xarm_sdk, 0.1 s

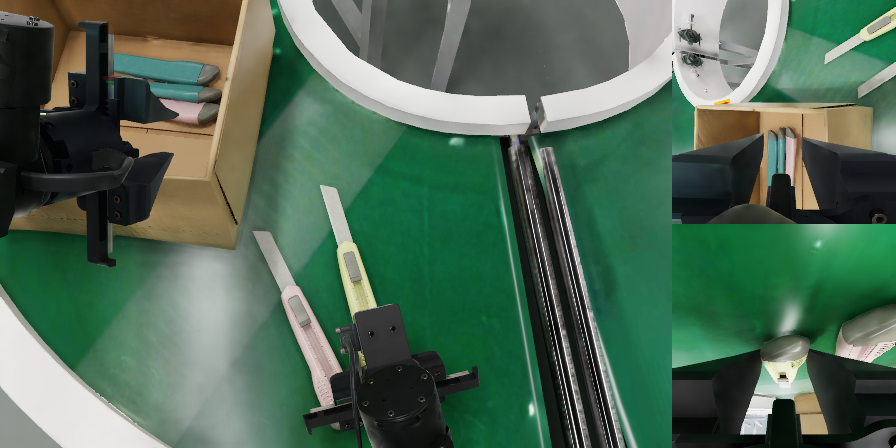R 391 -40 12, 65 25 -72, -36 93 0, 34. L 502 159 243, 60 -24 -76, -79 -1 -62, 29. Camera 266 -15 698, 37 5 -93, 13 -99 0
right.set_servo_cartesian([391.5, -40.3, 11.8, -179.7, 44.2, -158.7])
right.set_gripper_position(349)
left.set_servo_cartesian([502.2, 159.1, 242.6, -140.9, -11.6, -98.2])
left.set_gripper_position(298)

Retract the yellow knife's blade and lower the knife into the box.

right.set_servo_cartesian([388.6, -42.2, 13.5, -179.9, 43.8, -158.8])
right.set_gripper_position(218)
left.set_servo_cartesian([449.5, 138.6, 226.2, -151.4, -13.6, -95.8])
left.set_gripper_position(301)
